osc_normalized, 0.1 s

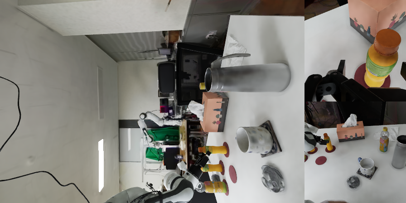R 688 198 117, 72 -32 -62, -46 -88 -8, 84. Camera 102 -614 386, 81 58 7, 5 6 -100

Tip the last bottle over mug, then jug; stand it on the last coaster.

[-0.023, -0.030, 0.057, 0.011, -0.017, -0.008, -1.00]
